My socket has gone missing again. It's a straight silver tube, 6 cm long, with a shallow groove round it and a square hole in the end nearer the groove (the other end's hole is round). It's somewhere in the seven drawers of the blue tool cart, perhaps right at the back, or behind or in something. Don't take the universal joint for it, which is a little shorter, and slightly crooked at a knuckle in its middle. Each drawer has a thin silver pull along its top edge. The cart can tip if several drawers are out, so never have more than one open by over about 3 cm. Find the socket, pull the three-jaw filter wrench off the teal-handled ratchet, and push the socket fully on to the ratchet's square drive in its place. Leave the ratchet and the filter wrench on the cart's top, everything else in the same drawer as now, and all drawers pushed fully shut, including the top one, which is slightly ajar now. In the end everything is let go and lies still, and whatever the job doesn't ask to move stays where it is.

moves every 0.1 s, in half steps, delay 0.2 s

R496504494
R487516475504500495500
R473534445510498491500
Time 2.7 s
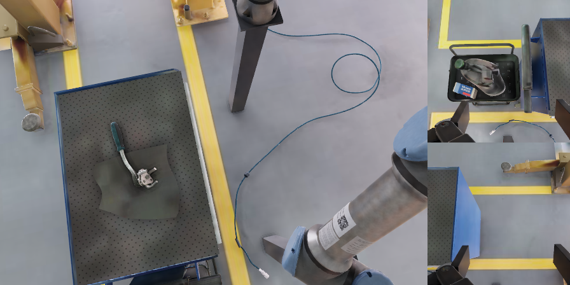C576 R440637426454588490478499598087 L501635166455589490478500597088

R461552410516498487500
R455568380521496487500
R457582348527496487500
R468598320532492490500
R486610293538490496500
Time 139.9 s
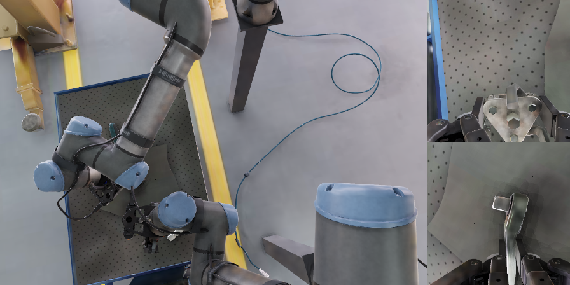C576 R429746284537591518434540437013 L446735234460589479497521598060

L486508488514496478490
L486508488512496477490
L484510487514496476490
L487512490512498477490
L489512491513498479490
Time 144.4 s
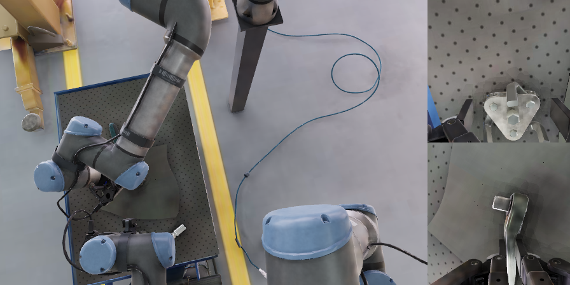C576 R429746284537591518434540437013 L437742227500600500496500600080

L500464500
L500470500
L500470500
L500468500
L497464501
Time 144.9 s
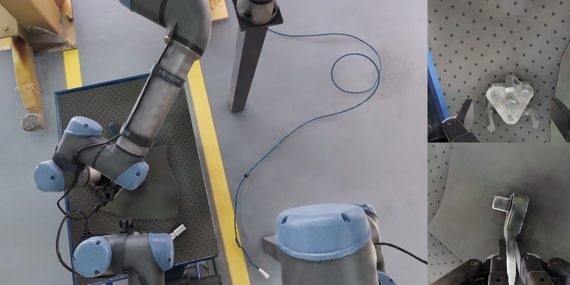C576 R429746284537591518434540437013 L437735227500600500496500600080

L499464502
L500464500
L500464500
L500474500
L500486500
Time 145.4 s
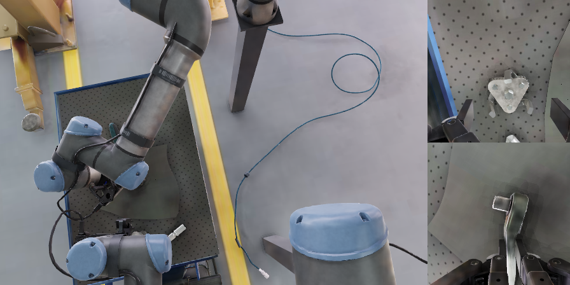C576 R429746284537591518434540437013 L437728227500600500496500600080

L500496500
hold
hold
L512500503498496506460
L524500504494492510460
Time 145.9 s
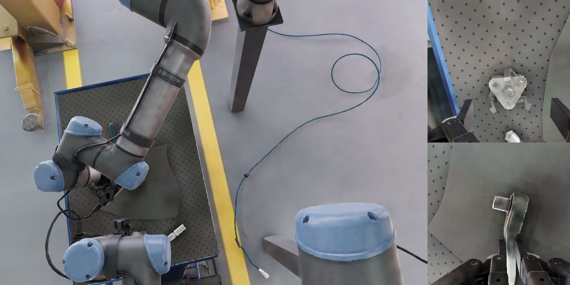C576 R429746284537591518434540437013 L437726227500600500496500600080

L534500506491488516460
L532500507491490516471
L522500505494494510485
L522500505494494510495
L524500504493492512500
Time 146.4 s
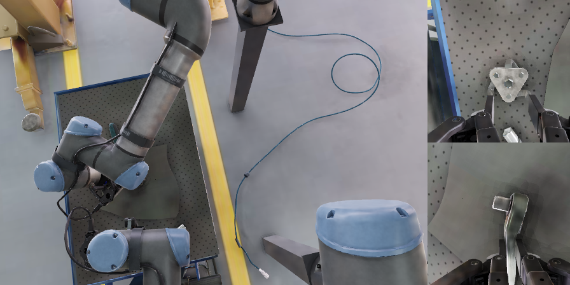C576 R429746284537591518434540437013 L443726228490599494489505599035

L532502507491488516500
L533502505491488516500
L522500505494492510500
L523500503494494510500
L524500505493492512500
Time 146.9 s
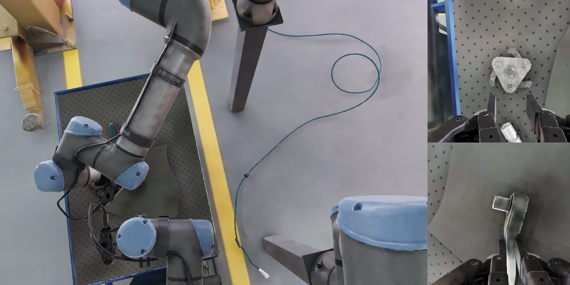C576 R429746284537591518434540437013 L448727229481597488481509598034

L534502506491490516500
L532502507491490516500
L532504507491490516500
L531506509491488518500
L531506509491488518500
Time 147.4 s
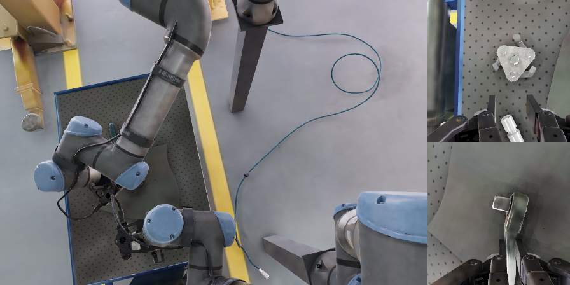C576 R429746284537591518434540437013 L454727230472594480474512596034

L527506507491490516500
L527510507491490518500
L528514510490488520500
L530516510487486521500
L521510507493490512500
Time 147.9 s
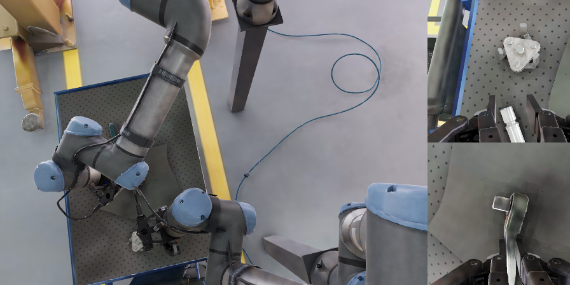C576 R429746284537591518434540437013 L460729231461587470463515592034

L518510508493490512500
L517512507492490514500
L521516511491488518500
L518514508492490514500
L517512507493492512500
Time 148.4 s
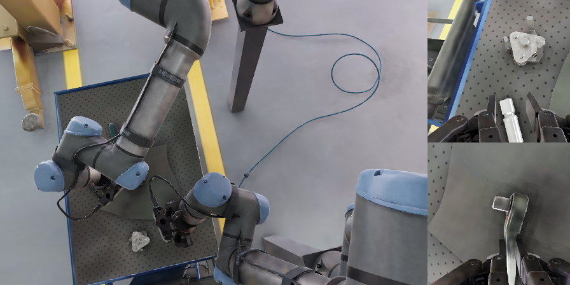C576 R429746284537591518434540437013 L464731233454580461453516587034

L515512506493492512500
L515512506493492512500
L514512508494492510500
L513510505494494508500
L511510505495496507500
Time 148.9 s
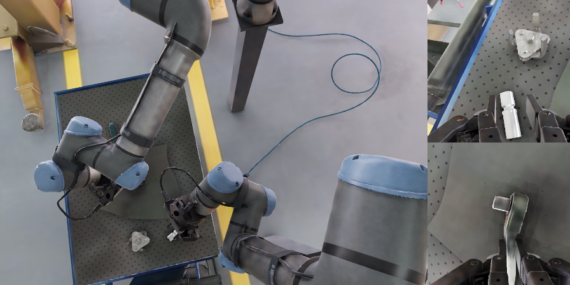C576 R429746284537591518434540437013 L467734235450573453446516583034

L507506503497496507500
L509506504498496506500
L509506504498496506500
L509506504496496505500
L507506503496496505500
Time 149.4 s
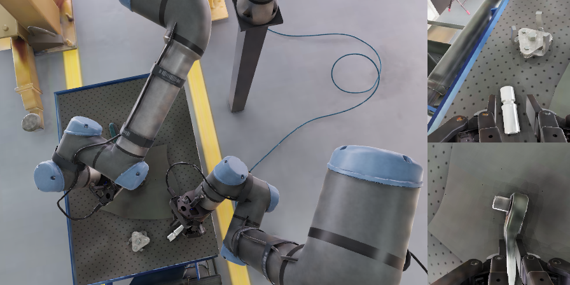C576 R429746284537591518434540437013 L469736236447568449442515580034

L506504502498496506500
L506504502498498506500
L506504502
L506504502497498503500
L506504502
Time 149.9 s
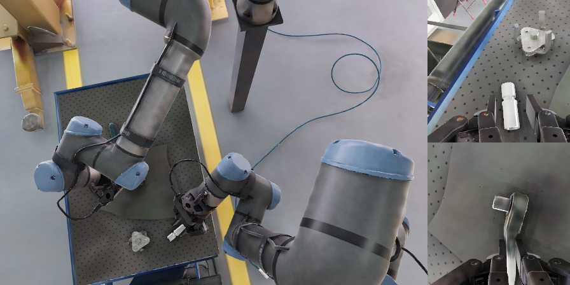C576 R429746284537591518434540437013 L470736236446565447440515579034

L506504502498496504500
L506504502498498504500
L506504502498498506500
L504504502
L504504502498498504500
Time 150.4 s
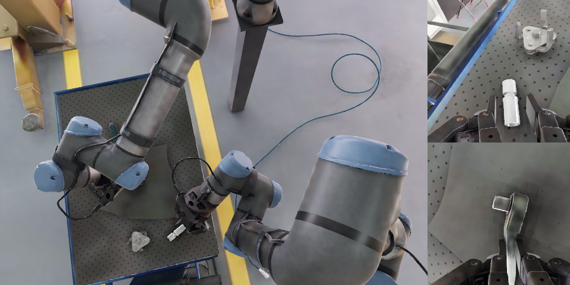C576 R429746284537591518434540437013 L471737237445563445439514578034

L506504502497496503500
L506502502
L504502502
hold
hold
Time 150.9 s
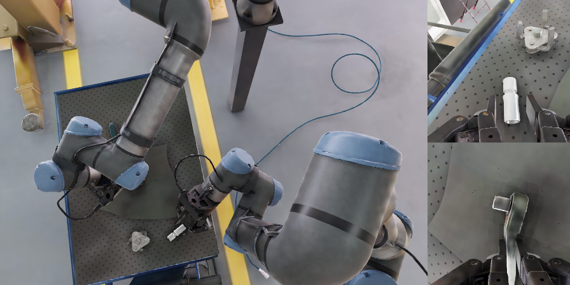C576 R429746284537591518434540437013 L472738237445561443437514576034

hold
L499506497
L497512497
L495516496
L495514496
L495512496
L496510494
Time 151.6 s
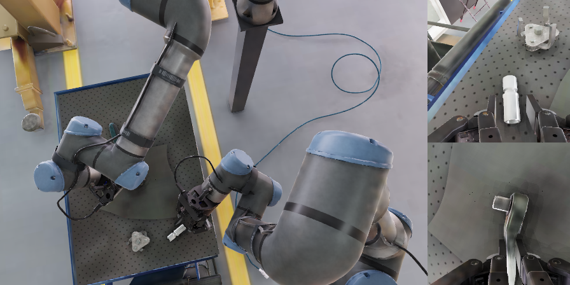C576 R429746284537591518434540437013 L471740237445561443437515576034

L495510496
L497510497
L496508498
L497506497
L497506497
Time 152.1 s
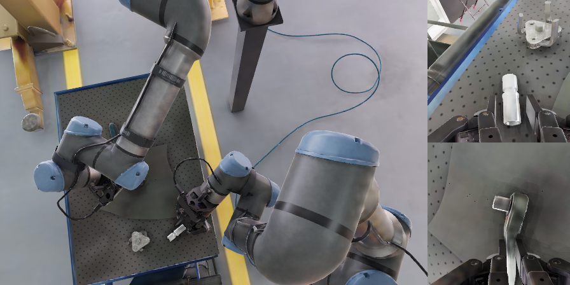C576 R429746284537591518434540437013 L471742236445561443437515576034

L499506497
L498506499
L496506498
L497506497
L499506497
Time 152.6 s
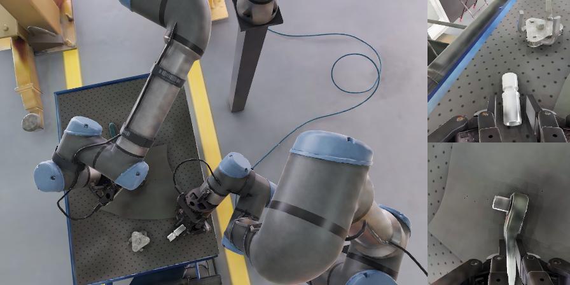C576 R429746284537591518434540437013 L470744235445561443437515576034

L499504497
L499506497
L496504498
L496506498
L498504499
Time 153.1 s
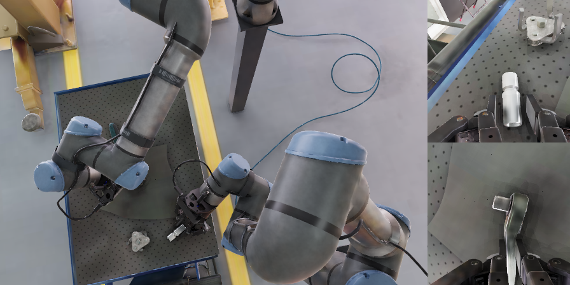C576 R429746284537591518434540437013 L470745235445561443437515576034

L499504497
hold
hold
hold
hold
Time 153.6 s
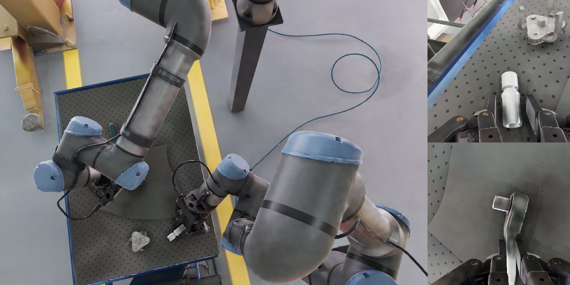C576 R429746284537591518434540437013 L470745235445561443437515576034

L500500500500498500466
L500500500500498500466
L500500500500498500467
L500498500499500502482
L500498500501500503483
L500498500499500502483
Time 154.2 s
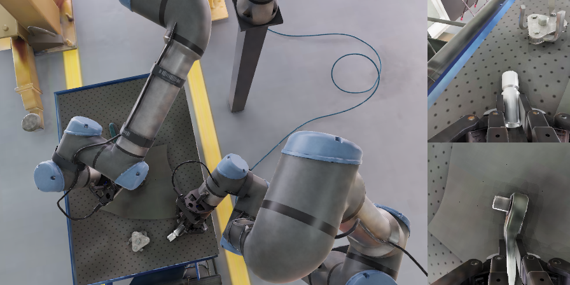C576 R429746284537591518434540437013 L470746235446561442436515575018

hold
hold
hold
hold
hold
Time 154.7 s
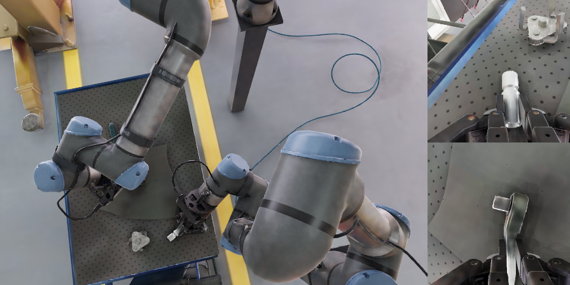C576 R429746284537591518434540437013 L470745235445561442436514575018

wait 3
L499488502
L500476504
L500466506
L500466506
L500466504
L500474504
L501474503
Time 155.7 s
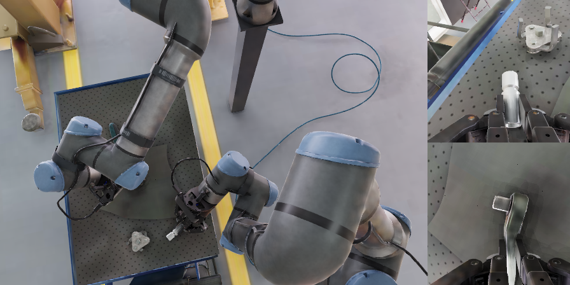C576 R429746284537591518434540437013 L469739236445561442436514575018

L500474504
L500464504
L502466505
L500464504
L500476504
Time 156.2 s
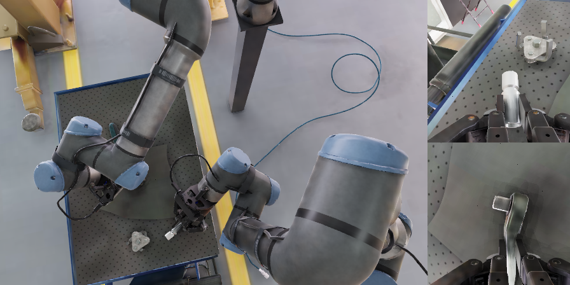C576 R429746284537591518434540437013 L469733237445561442436514575018

L499486502
hold
hold
hold
hold
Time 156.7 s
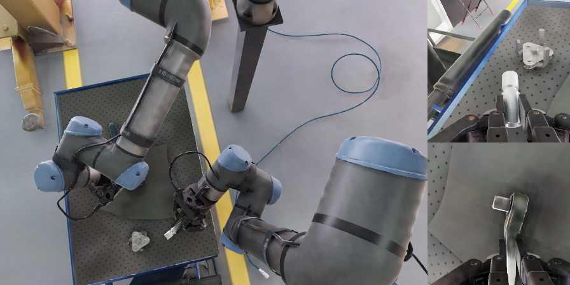C576 R429746284537591518434540437013 L470730237445561442436514575018

L498504506506500502490
L489516521520498510490
L479530545542494519490
L469542569561492530490
L462542592579490535490
L459534609589490537490
L463520621594492535490
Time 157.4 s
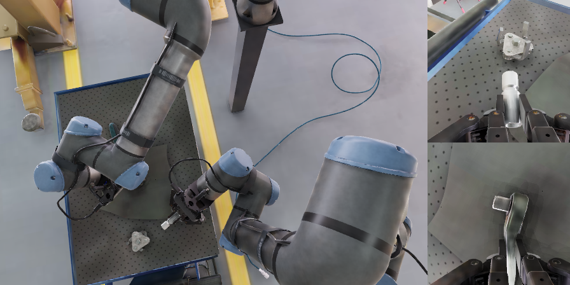C576 R429746284537591518434540437013 L464736249436567462434478571018

L468504623595496533490
L478488621592500529490
L488476608583502524490
L499472592571504516490
L504474569554506511490
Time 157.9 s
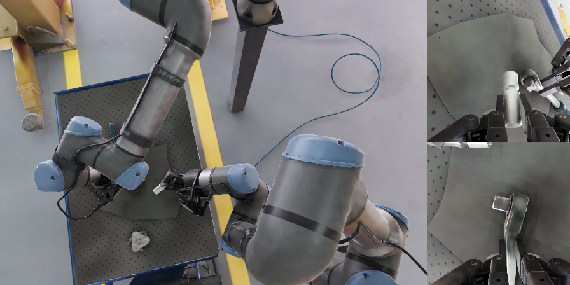C576 R429746284537591518434540437013 L458736276421560508445423531018

L506482544534504507490
L503492519514502504490
L502500505
hold
hold
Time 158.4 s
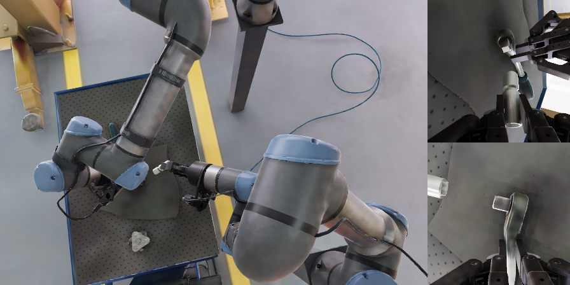C576 R429746284537591518434540437013 L458732285418551525450414512018

hold
L494506498
L487510495498502499490
L482510491
L484510491496502498490
L486510492
L487510495
L488508493
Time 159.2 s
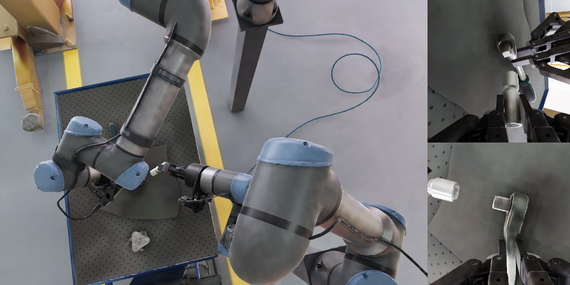C576 R429746284537591518434540437013 L455734284418552525449415514018

L490508494499500497490
L490506494
L491506496
L491502496497500501490
L493504497
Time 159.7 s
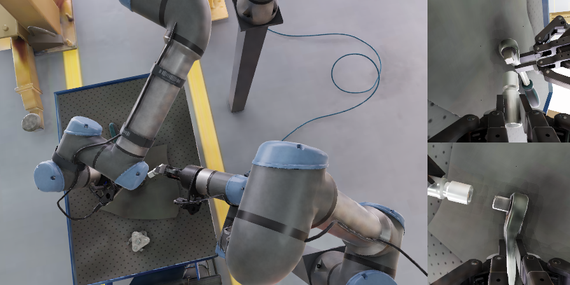C576 R429746284537591518434540437013 L453735283419553524448416514018

L495506496
L494506498
L495504496
L494502498
L497504497499502497490
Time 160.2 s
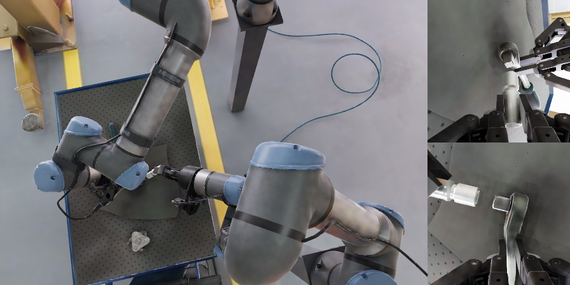C576 R429746284537591518434540437013 L451736282419553524449415515018

L494504498
L494504498
L494502498
L495502496
L495502496
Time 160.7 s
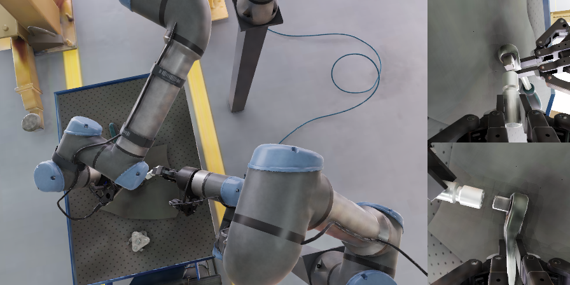C576 R429746284537591518434540437013 L450737282420554524448416516018

L494504498
L496504498
L496502498
hold
hold
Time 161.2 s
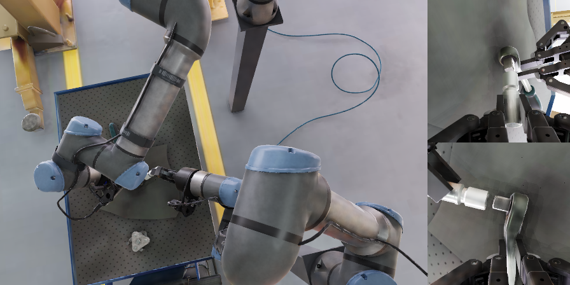C576 R429746284537591518434540437013 L450737281420554524448416516018

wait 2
L498502499497500501490
L496502498
L496502498
L496502498
L497504497500498500490
L497504497
L497502497
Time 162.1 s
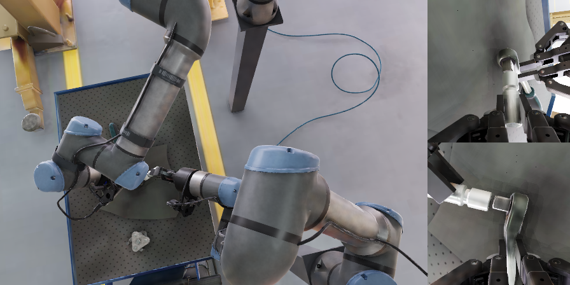C576 R429746284537591518434540437013 L449737281419554524449416517018

L496502498
hold
L496504498
L496502498
L496502498
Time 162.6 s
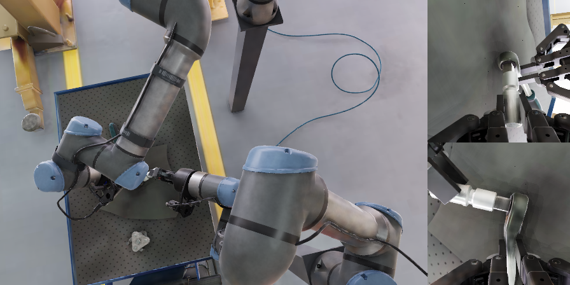C576 R429746284537591518434540437013 L448738280419554523448416517018

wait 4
L498502499
L496504498
L497504497
L497502497
hold
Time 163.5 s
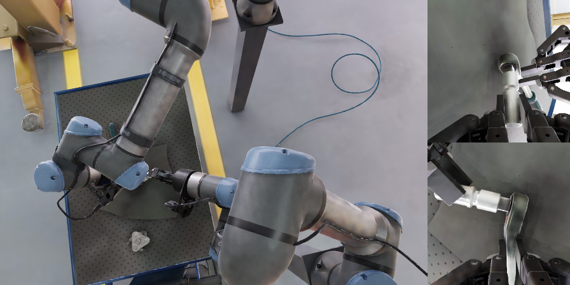C576 R429746284537591518434540437013 L447738280419554523448416517018

L498502499
L496502498
L496502498
L496502498
L496502498
L496504498
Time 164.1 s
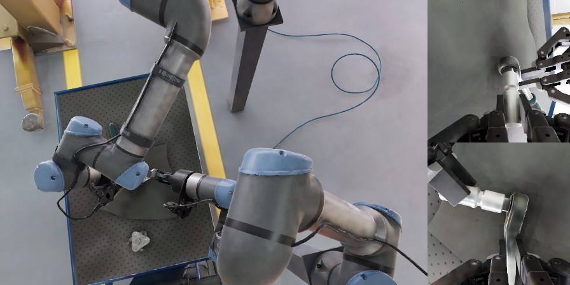C576 R429746284537591518434540437013 L446739279419554523448416517018

L494502498
L496502498
L496502498
hold
hold
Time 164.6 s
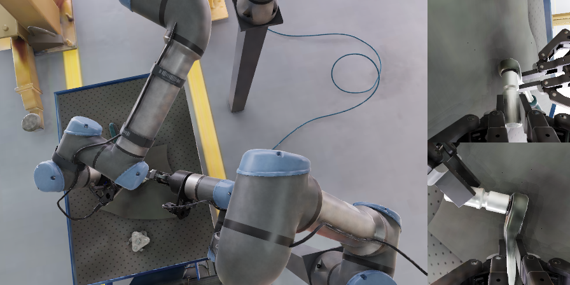C576 R429746284537591518434540437013 L445739279419554523448416517018

hold
hold
hold
L496502498
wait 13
L499500497500500500519
L501500498500500500519
L501500498500500500519
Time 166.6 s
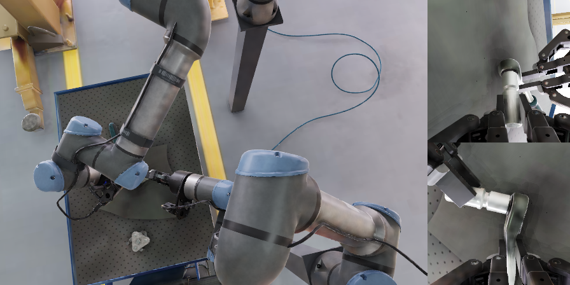C576 R429746284537591518433539437013 L445739279419554523449416517018

L502500501500500500511
hold
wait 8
L509494495
L517486490
L523480486
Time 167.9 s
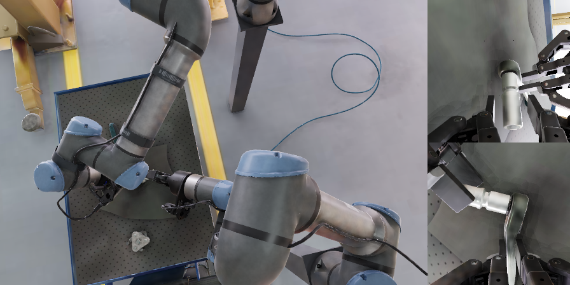C576 R429746284538591518434540437013 L445739278419554523448416517037

L521478487
L521478487
L522478488
L521478485
L521478487
